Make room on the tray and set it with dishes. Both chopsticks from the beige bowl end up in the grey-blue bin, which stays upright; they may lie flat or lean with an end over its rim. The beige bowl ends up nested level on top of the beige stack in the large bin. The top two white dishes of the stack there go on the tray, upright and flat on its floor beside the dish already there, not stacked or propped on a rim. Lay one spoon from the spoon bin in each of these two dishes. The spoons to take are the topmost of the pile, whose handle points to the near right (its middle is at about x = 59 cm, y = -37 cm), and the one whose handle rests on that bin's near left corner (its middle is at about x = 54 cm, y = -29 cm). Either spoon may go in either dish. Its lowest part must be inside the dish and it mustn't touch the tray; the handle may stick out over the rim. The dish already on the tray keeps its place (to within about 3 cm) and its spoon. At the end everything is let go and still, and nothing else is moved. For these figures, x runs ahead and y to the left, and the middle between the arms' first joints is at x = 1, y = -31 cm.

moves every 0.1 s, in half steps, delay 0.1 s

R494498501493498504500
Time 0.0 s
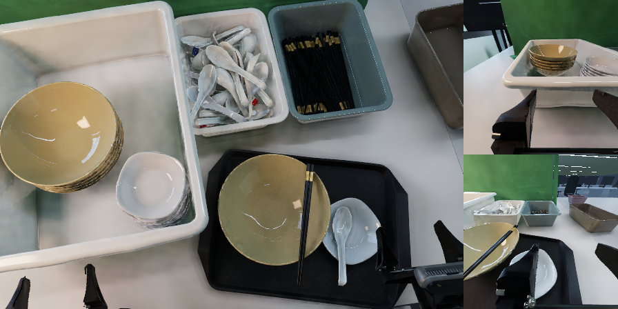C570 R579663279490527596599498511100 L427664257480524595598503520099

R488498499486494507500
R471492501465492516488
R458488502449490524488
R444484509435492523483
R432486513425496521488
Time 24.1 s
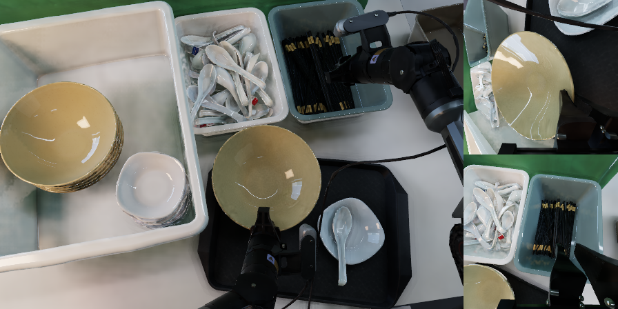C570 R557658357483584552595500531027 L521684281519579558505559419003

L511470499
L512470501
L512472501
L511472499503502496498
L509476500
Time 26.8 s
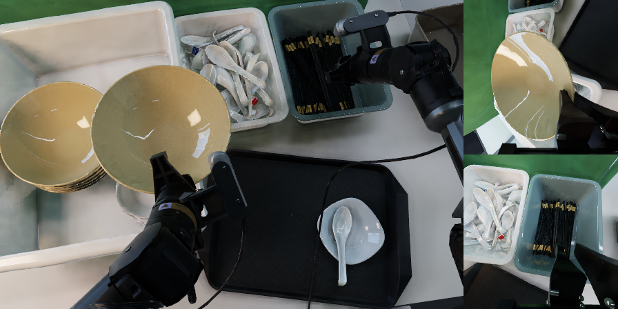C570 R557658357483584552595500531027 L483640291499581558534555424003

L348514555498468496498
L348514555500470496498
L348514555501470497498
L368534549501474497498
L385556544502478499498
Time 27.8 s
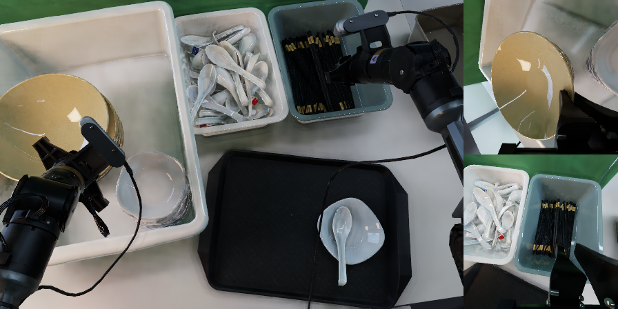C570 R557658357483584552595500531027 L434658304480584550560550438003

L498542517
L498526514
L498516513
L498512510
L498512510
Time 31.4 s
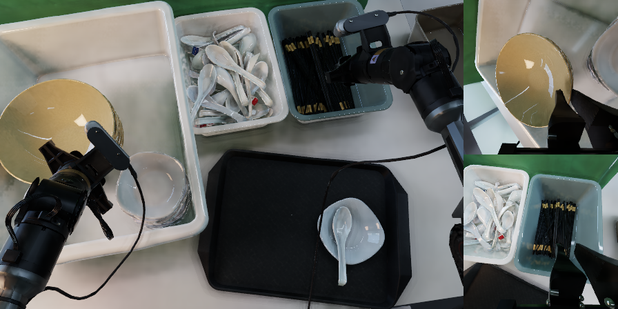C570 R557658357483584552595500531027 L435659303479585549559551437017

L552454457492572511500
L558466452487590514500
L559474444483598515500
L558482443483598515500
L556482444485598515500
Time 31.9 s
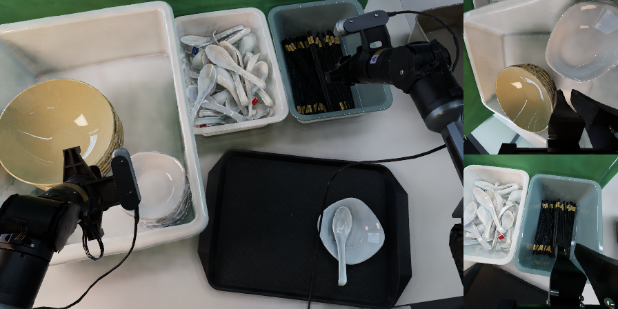C570 R557658357483584552595500531027 L445655293498590544515543411017

L550496449486588512500
L546508454488580511500
L535516468492558506500
L526522475496540505500
L519514485498522501500
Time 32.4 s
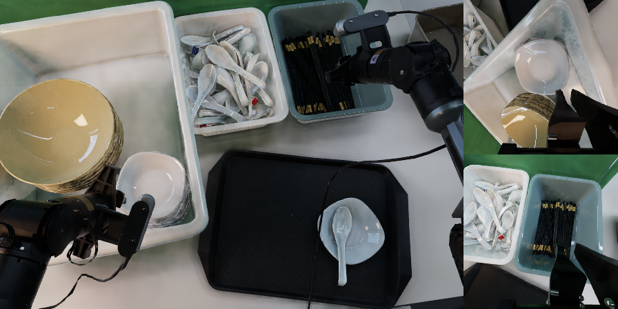C570 R557658357483584552595500531027 L453658285511595529464531412017

L512504494502512499500
L510494502504506498500
L509490504506506499500
L509490504506504499500
L509490504506504499500
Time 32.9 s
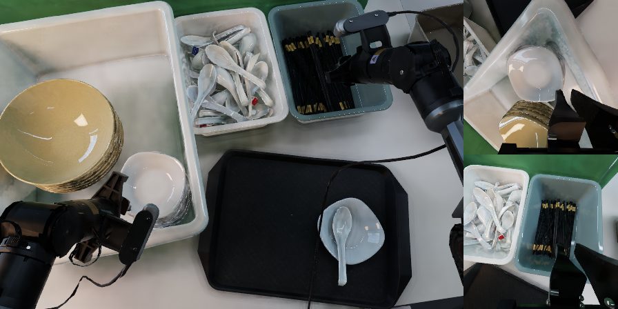C570 R557658357483584552595500531027 L454661283512596526459529413017

L506490503
L505490502
L503492501
L503492501
L501494502
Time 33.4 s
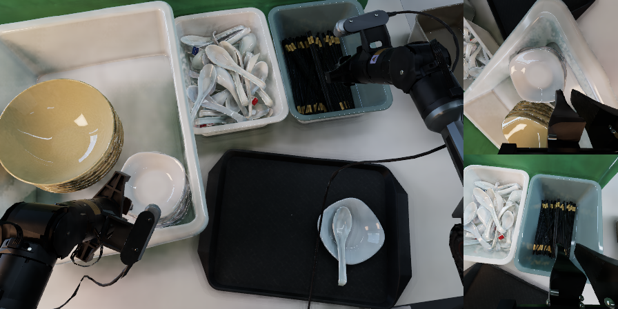C570 R557658357483584552595500531027 L455660283513595527458530414017

hold
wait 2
L500508500500502500500
L499518498498504501500
L500532500498506501505
L500544500496506502505
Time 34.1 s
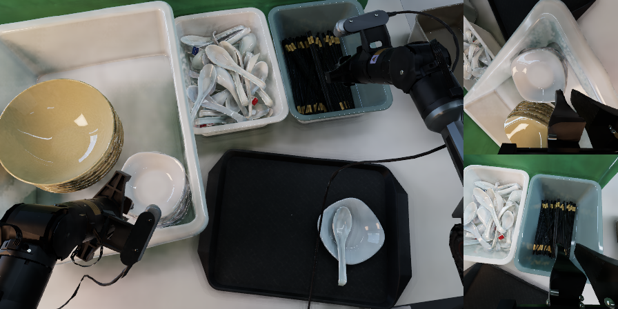C570 R557658357483584552595500531027 L455660284514595528457532416018

L500544504
L501540506
L502528504
L500520500
L500516496
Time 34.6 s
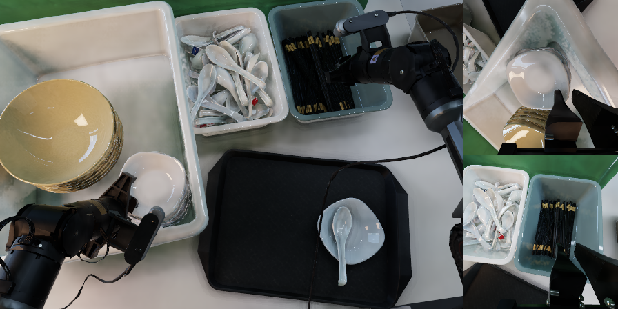C570 R557658357483584552595500531027 L456665285514595529454532417022

L500516496
L498516496
L498516496
L498512496496500500478
L499508498497500499478
L499504498500500500491
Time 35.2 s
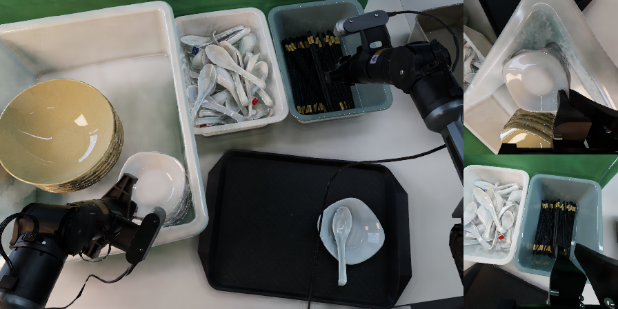C570 R557658357483584552595500531027 L456666285514595527454530417009

L498504496498500501495
L496504497498500501495
L498502496498500501495
L500490496503496501495
L502476495506490499495
L504446491512486496495
L506416490519484493495
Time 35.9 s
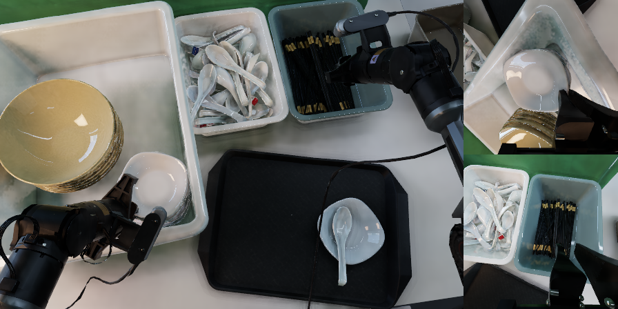C570 R557658357483584552595500531027 L456666284514595528457532415006

L507414492519488493495
L505420497519490493496
L504444503513494495497
L502462504510496497497
L500472504508498498497
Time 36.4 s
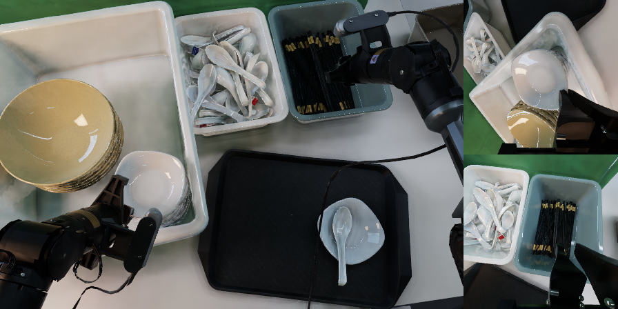C570 R557658357483584552595500531027 L457656282515592535464538415005

L501474506509500500497
L501474506509500500497
L501474506509500500497
L500480504506498499497
L499488503
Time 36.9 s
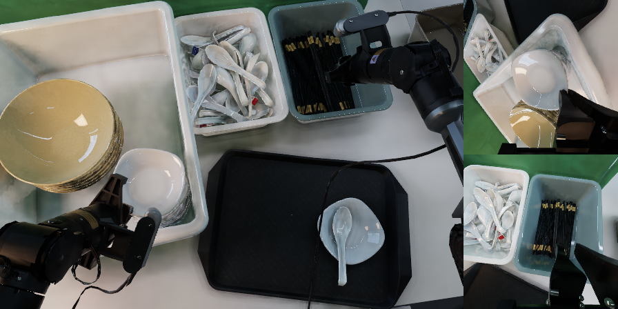C570 R557658357483584552595500531027 L457654282516592537464540416004

L498494501
hold
hold
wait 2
L510496502502500499497
L520490503503500496497
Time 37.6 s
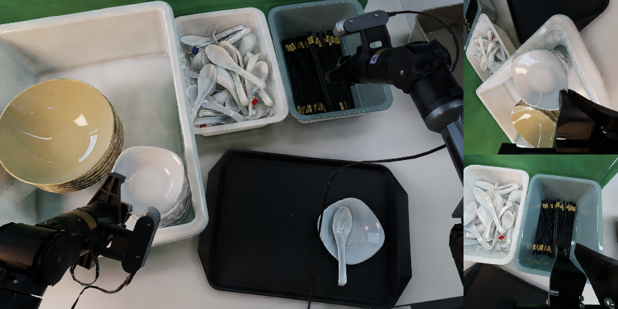C570 R557658357483584552595500531027 L457653283516591538465541416004

L549480504504500491497
L573470505507500487497
L608472509507500487497
L631480513507498487497
L649496517504496491497
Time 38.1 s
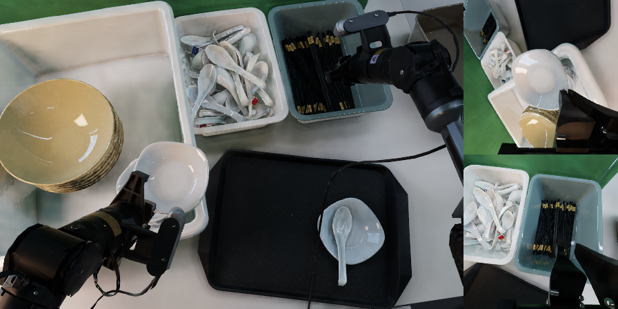C570 R557658357483584552595500531027 L471647282522589541467546418004

L654506519502496495497
L656518518
L656528518
L645556514502496499497
L634580516
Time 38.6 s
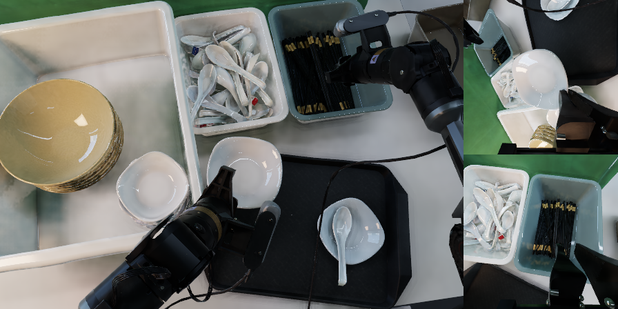C570 R557658357483584552595500531027 L503650285523588542468548418004

L608612516
L590632516
L568638514
L555642510
L539620505
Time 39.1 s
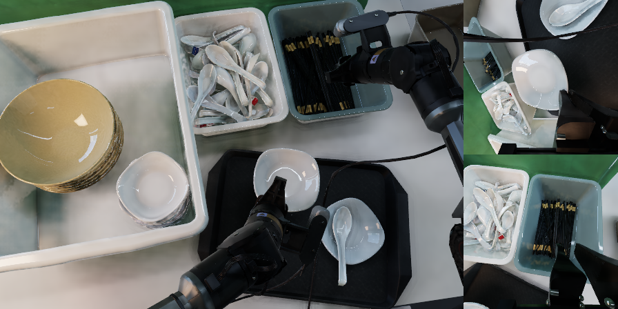C570 R557658357483584552595500531027 L521670287522588543470548418004

L527600504499500498497
L516570501
L509552500
L504532498
L503520496
